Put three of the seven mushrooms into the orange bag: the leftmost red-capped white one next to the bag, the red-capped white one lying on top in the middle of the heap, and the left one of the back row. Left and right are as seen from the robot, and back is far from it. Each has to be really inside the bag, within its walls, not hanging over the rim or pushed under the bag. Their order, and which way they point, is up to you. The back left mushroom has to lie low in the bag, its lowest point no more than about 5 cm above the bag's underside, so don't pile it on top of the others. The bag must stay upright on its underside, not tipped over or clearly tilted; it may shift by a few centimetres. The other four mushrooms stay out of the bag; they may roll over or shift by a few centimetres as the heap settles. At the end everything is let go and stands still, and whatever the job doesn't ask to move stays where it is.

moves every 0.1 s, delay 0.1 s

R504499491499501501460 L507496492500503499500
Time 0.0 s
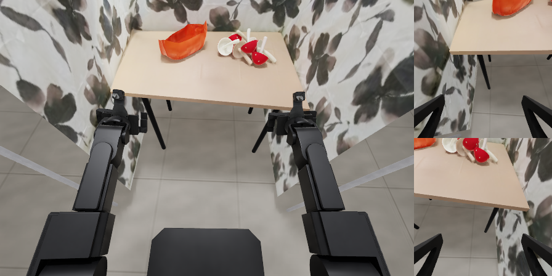C560 R568628350508552585599488499099e574606231 L430628348488553584599517503099e427605230

R506497482498501501460 L515492483501507499500
R513494463498503502460 L528485467502514497500
R518493450497504503477 L537482455501518497500
R526490442496504502493 L539476449502520498500
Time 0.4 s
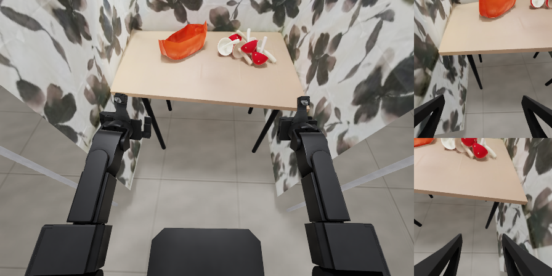C560 R569627341508555583600491497047e575606224 L438625340501553585599512492099e425605223

R528485442497504502500 L543471449503521497500
R528482441498505502500 L544470449503522497500
R525484440497505502500 L545471448503522496500
R525485440496504502500 L544472447503521497500
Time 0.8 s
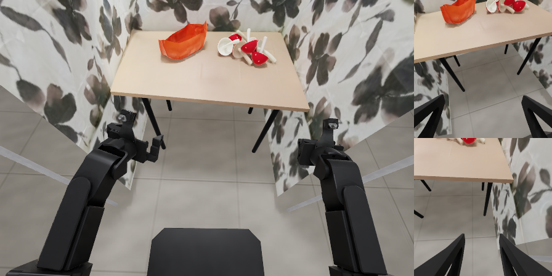C560 R579625318510561579599495490043e578603202 L455617321528551581593506464099e419602208

R526484441497504501500 L545473446503521496500
R527484441497504501500 L546473446502522496500
R524486440496504502500 L545474446502522496500
R522487448496504500500 L541475452503520496500
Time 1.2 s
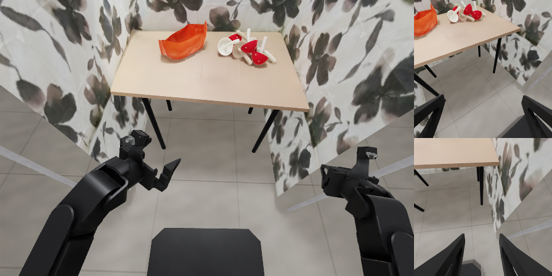C560 R589621294513566574599500484043e581594181 L473607301553547571580501440099e414597198

R519488455497503500500 L537479455502518497500
R512490470498501501500 L526484467501513498500
R510493478 L518488476501509498500
R504494491 L508494487501505499500
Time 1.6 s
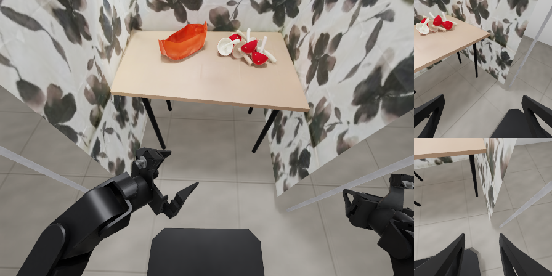C560 R595619278515569571598500479043e581585166 L485600287568542560566500425099e411595194

R501496496 L503498492
R499497500 L501500495
R499497500 L501499495
R499497500 L501500495
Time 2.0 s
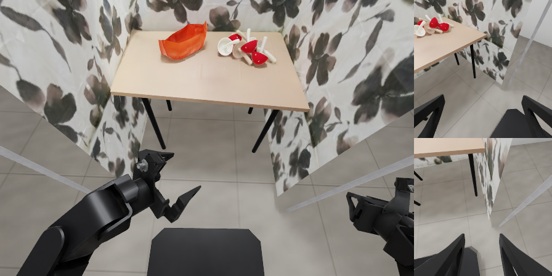C560 R596619276515569571598500479043e582583165 L486599285569542559564500424099e411594194

R499497500 L501500495
R499498500 L501500496
L501500497
hold
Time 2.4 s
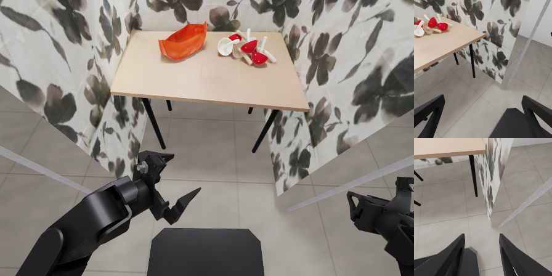C560 R596618277515569571598500480043e582583165 L487600284570542558564500423099e410594194

hold
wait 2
B505499503
B510498506
B514497508
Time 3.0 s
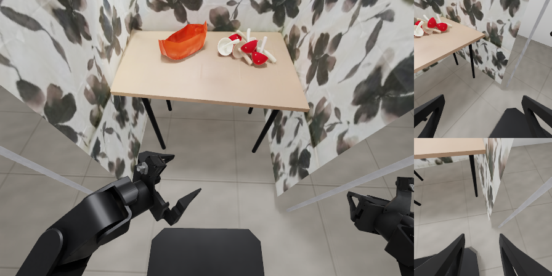C560 R596618277515569571598500480043e582583165 L487599284570542558563500423099e410594194

B518496509
B519496510
B520495510
B520495509
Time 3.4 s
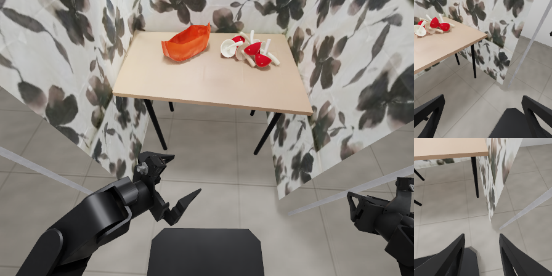C559 R599616279515569571598500479043e585581167 L490598287571542557563500422099e413592197

B520495509
B520495509
B520495510
B520495510
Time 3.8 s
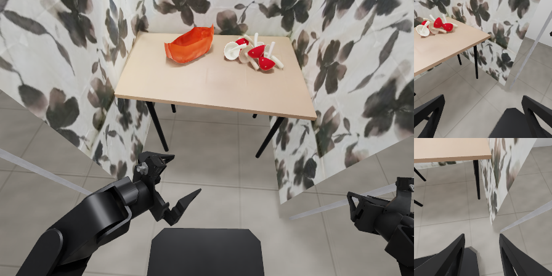C560 R598619274514569571598500480043e585584162 L489601281570542558564500423099e413595191

B520495510
B520495510
B520495510
B520495509
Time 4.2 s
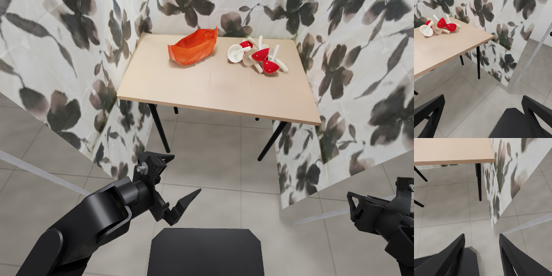C559 R602623278515569571598500479043e587588166 L492605286571542557563500422099e415599196

B520494509
B520494509
B520494510
B520495510
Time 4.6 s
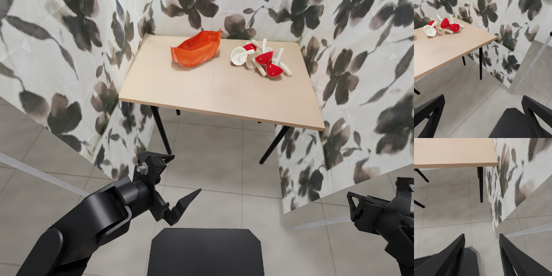C560 R601623280515569571598500479043e587587168 L492604288570542557563500422099e415599198

B520495510
B520495509
B520495509
B520495509
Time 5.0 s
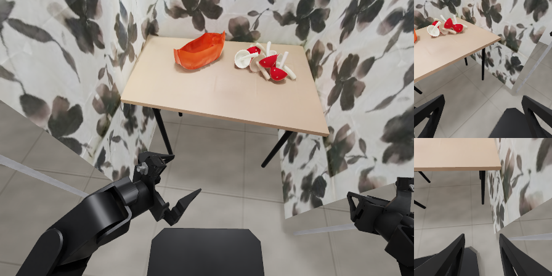C559 R600621282514569571598500480043e587586170 L490603289570542558564500423099e414597198

B520495510
B520495510
B520495510
B520495509
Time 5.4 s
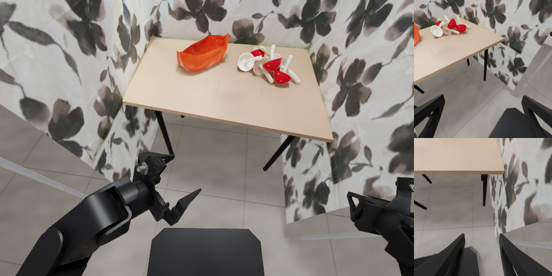C560 R601619277515569571598500480043e587584166 L491601285570542557563500422099e414595195

B520494509
B520494509
B520494510
B519495510
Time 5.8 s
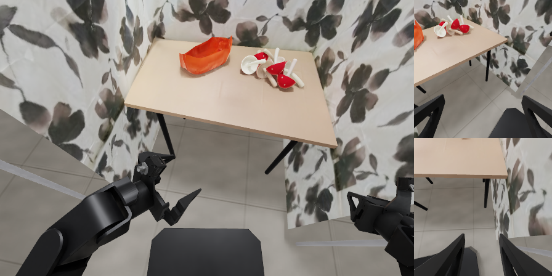C560 R601619279515569571598500480043e588584167 L492601286570542557563500423099e415595196

B519495510
B519495510
B520495510
B520495510
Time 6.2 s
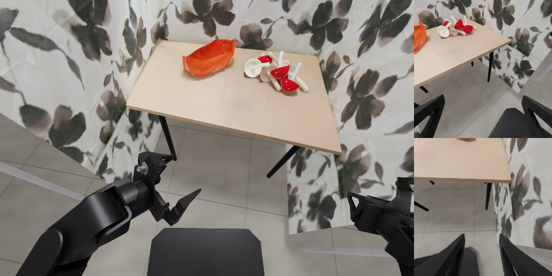C560 R598619276515569571598500479043e583584164 L489601284571542557563500422099e411595194

B520495509
B520495509
B520494509
B520494510
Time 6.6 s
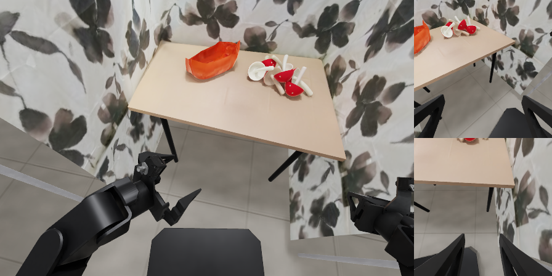C559 R601619281515569571598500479043e586583169 L492600289571542557563500422099e414595200

B520494510
B520495510
B519495509
B519495509
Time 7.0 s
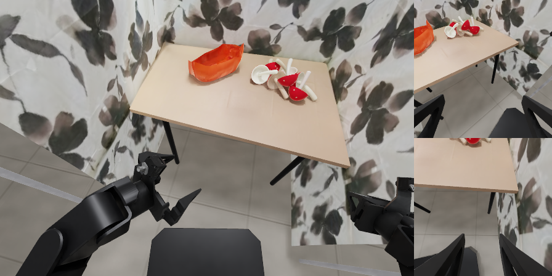C560 R604616278515569571598500479043e590581167 L495598286571542557563500422099e418592196

B519495509
B520495510
B520495510
B520495510
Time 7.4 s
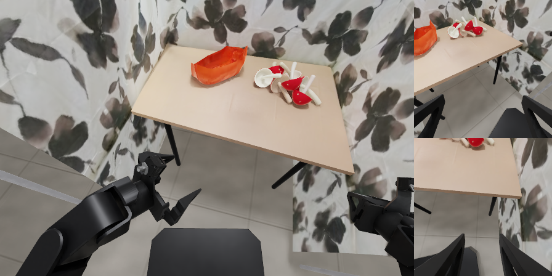C560 R601620279515569571598500480043e587585167 L491602286570542557563500423099e415596196

B520495510
B520495510
B520495509
B520495509
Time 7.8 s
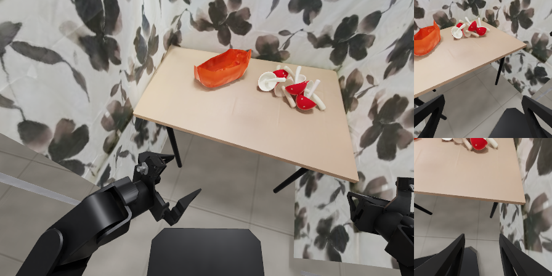C560 R601620284515569571598500479043e587585172 L492602292571542557563500422099e414596202

B520495509
B520496510
B520496510
B520496510
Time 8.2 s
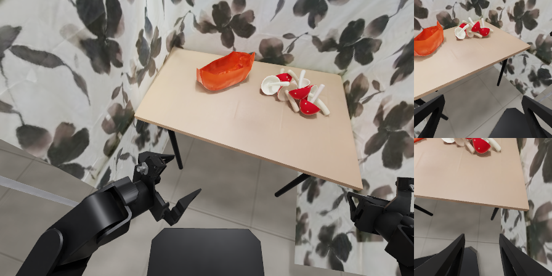C560 R602619277515569571598500479043e588584166 L493601285571542557563500422099e415595195

B520496510
B520496509
B520497509
B520497509
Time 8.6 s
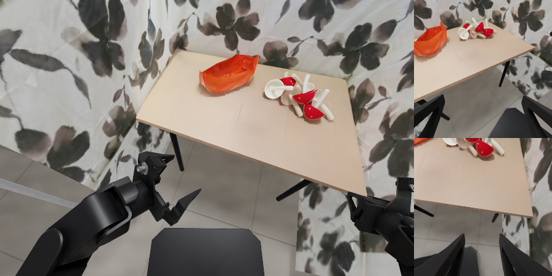C559 R602615280515569571598500479043e587580169 L493597289571542557563500422099e415591199

B520497510
B520497510
B520497510
B520497509
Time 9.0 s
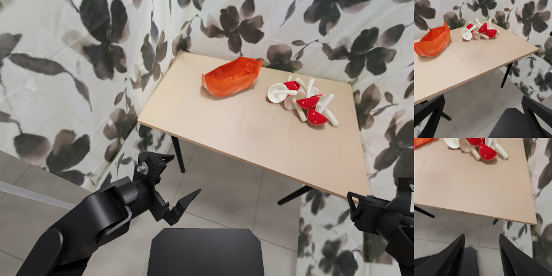C560 R600619278515569571598500480043e586584166 L491601285570542557563500423099e414595195

B520497509
B521497510
B521497510
B521497510
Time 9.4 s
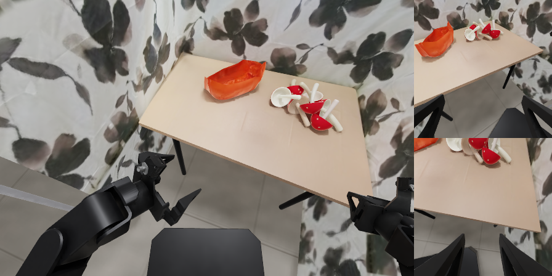C560 R601621282515569571598500479043e587586171 L492603290571542557563500422099e415597201

B521497510
B520498509
B520498509
B520498509
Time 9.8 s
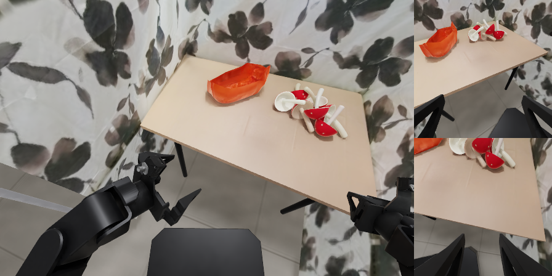C560 R599615282515569571598500480043e585580170 L490597290570542557563500423099e413591199

B520497510
B520497510
B521497510
B521497510
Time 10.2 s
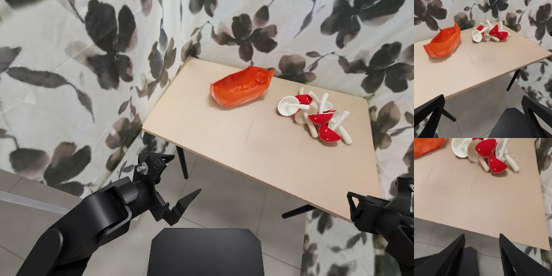C559 R601619282515569571598500480043e588584171 L492601290570542557563500423099e415595200

B521497510
B521497509
B520497509
B520497509
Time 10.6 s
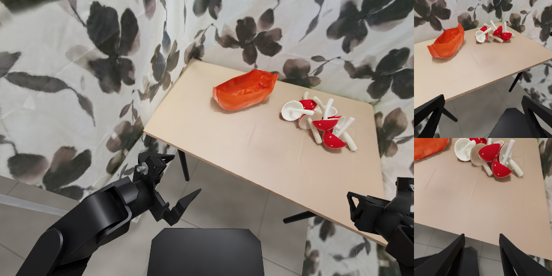C560 R602620277515569571598500479043e587584165 L493601285571542557563500422099e415596195

B520497510
B520497510
B521497510
B521497510
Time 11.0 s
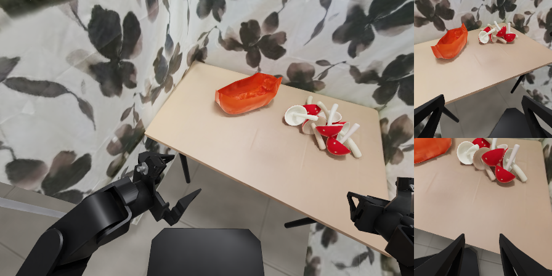C560 R599620277515569571598500480043e586585165 L490602284570542558563500423099e413596194

B521497509
B521497509
B520497510
B520497510
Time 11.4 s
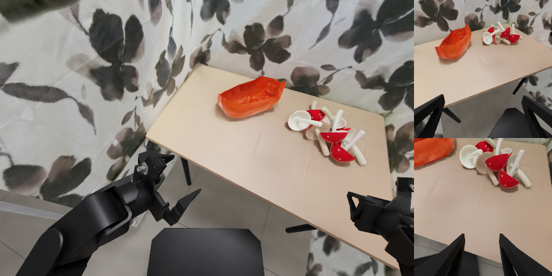C560 R599619275516569571598500479043e584584163 L490601284571542557562500422099e412595195

B520497510
B520497510
B521497509
B521498509
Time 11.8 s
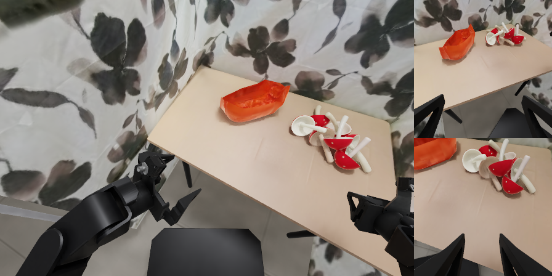C560 R599619281515569571598500480043e585584169 L490601288570542557563500423099e413595198

B521498509
B521497510
B520497510
B520497510
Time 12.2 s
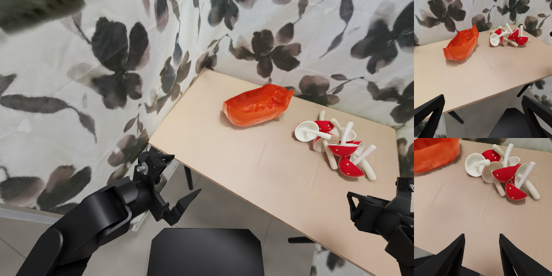C560 R601619278515569571598500480043e587583167 L491600286570542557563500422099e414595196

B520497509
B520497510
B521497510
B521497510
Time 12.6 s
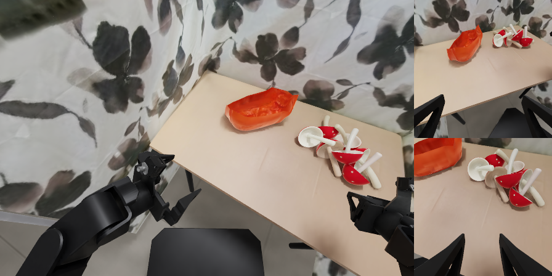C560 R601622282515569571598500480043e587586170 L491603289570542557563500423099e415598199

B521497510
B521497509
B520497509
B520497509
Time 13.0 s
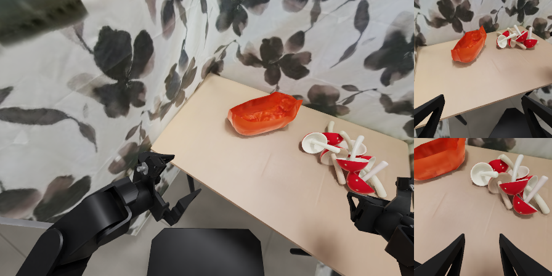C559 R602621275515569571598500479043e588586163 L493603283571542557563500422099e415597193

B520497510
B520497510
B521497510
B521497510
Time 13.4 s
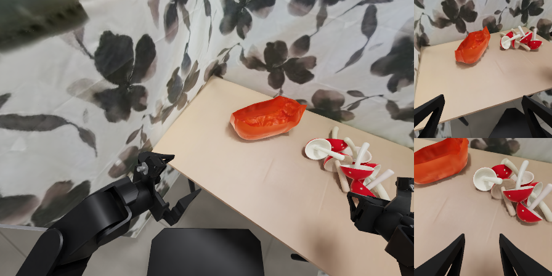C560 R596618280515569571598500479043e581583168 L486600288571542557563500422099e409594199

B521497509
B521497509
B521497509
B520497510
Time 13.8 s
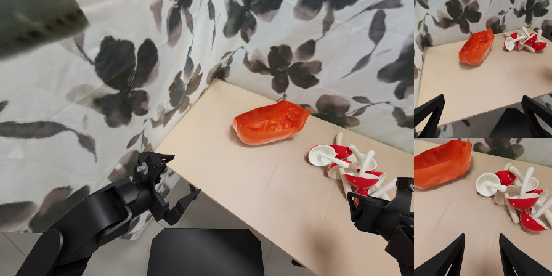C560 R598616278517569571597500477043e581581166 L489598288572542555561500421099e409592200

B520497510
B520497510
B520497510
B521497509
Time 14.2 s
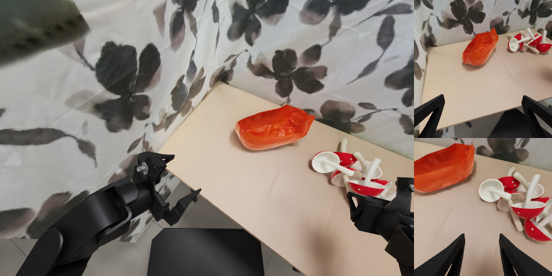C559 R600618282514569571598500481043e589583170 L491600288569542559565500424099e416594196

B521497509
B521497509
B521497510
B521497510
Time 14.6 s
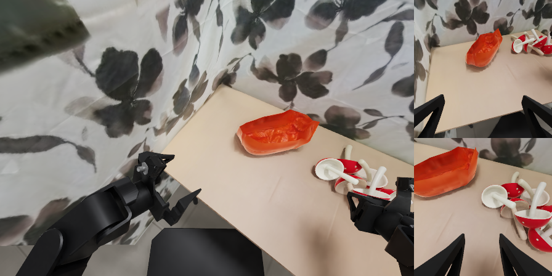C559 R598618280515569571598500479043e584583168 L489600288571542557563500422099e412594197

B516498507
B511499504
B506499502
hold
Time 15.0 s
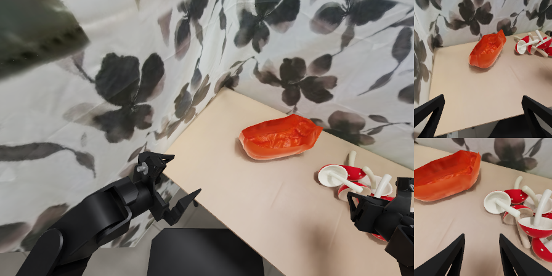C559 R599620280515569571598500480043e585585168 L489602287570542558563500423099e413596197

hold
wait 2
R511504502497504502500
R522507504495507503500
R543511512493512503500
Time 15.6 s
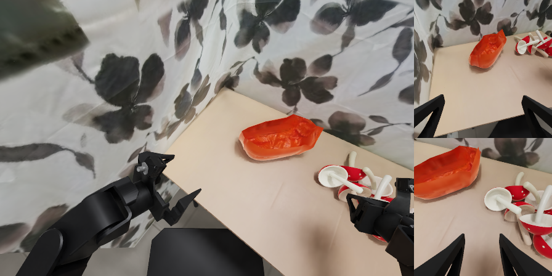C560 R604620275514572568598502478043e591584166 L494601283570542558564500423099e417595193

R558518516489515504500
R566521518488517505500
R569523516487518505500
R564523514488517505500
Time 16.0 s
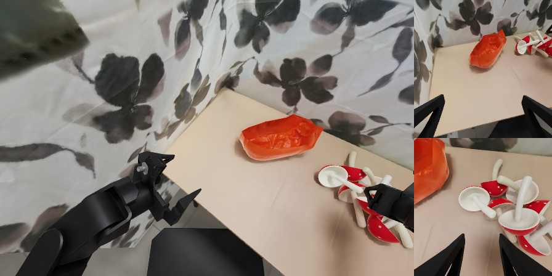C560 R623626280521582553591503459043e598589178 L494601283570542558564500423099e417595193

R558521513489515505500
R543516508491512504500
R532512505494509503500
R517508502497505502500
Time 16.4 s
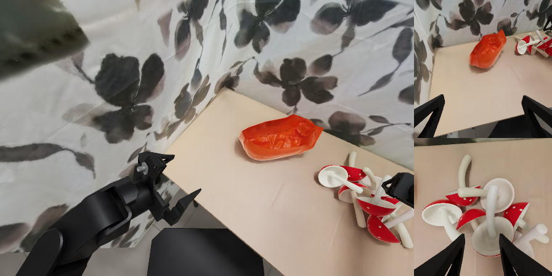C560 R642633285523590537582502443043e607591192 L494601283570542558564500423099e417595193

R509505500499503501500
R504501500
R504500501
R503500501
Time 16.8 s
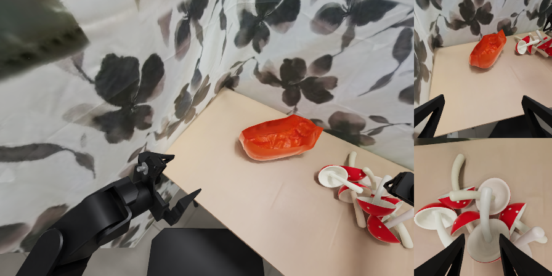C560 R644634285523591535581502441043e608591194 L494601283570542558564500423099e417595193

R503500501
R503500501
R502500501
hold
hold
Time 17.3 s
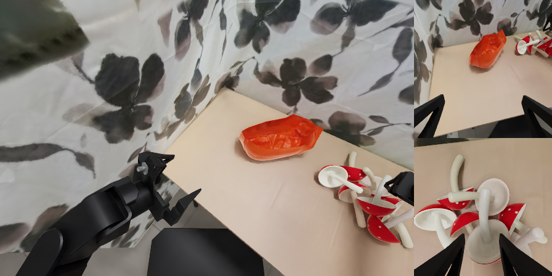C560 R645634285523591535580502441043e608591195 L494601283570542558564500423099e417595193

hold
R505511505
R508521509
R507523508499501501500
R503522506
R501519505
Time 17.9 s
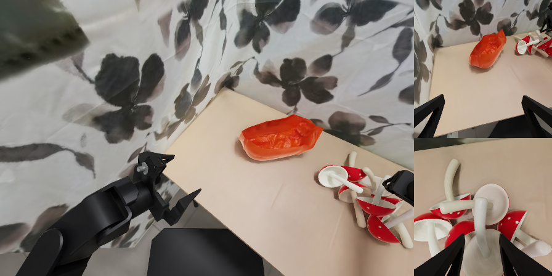C560 R649639288525590536579503439043e608592198 L494601283570542558564500423099e417595193

R500517504
R500514503
R500510503499500501500
R499508503
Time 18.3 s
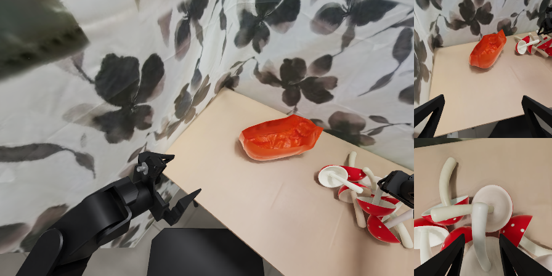C560 R650645289524590535579503438043e608593201 L494601283570542558564500423099e417595193

R499508503
R498509503
R499510502
R498509503
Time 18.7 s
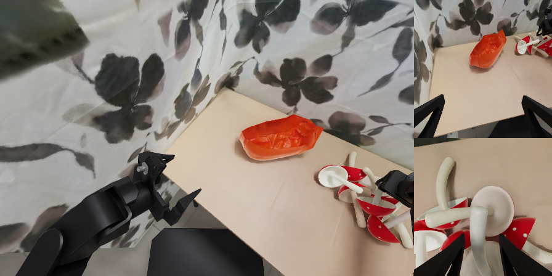C560 R651647290524591535578503438043e609593202 L494601283570542558564500423099e417595193

R498506501499498500464
R497503501499498500464
R497502500500499500478
R497502500500499500492
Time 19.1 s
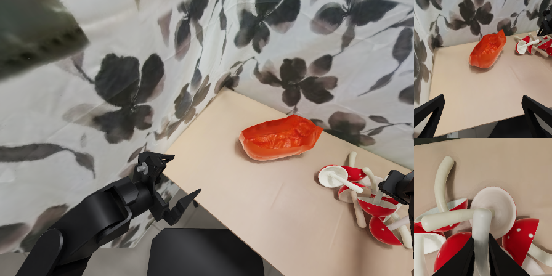C560 R651648291524591535579503438015e609593203 L494601283570542558564500423099e417595193

R496502500499499500492
R497502500499499500492
R497502500
hold
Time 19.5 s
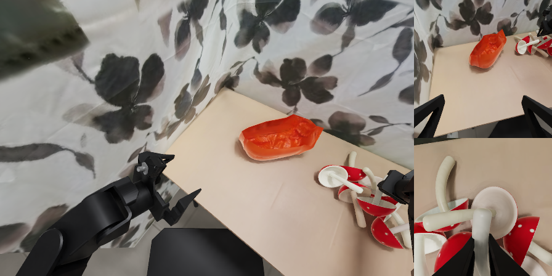C560 R651648291524591535579503439015e609593203 L494601283570542558564500423099e417595193

R498501499
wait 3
R498489500
R498478500
R498463505
R500457505503500499490
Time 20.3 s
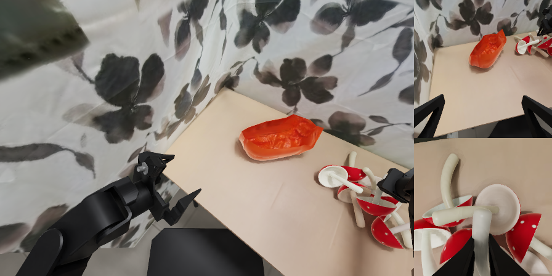C560 R648645292521592534579504439015e609593203 L494601283570542558564500423099e417595193

R500450506503501499490
R497448506503502499490
R488453513504502499490
R483459518505502499490
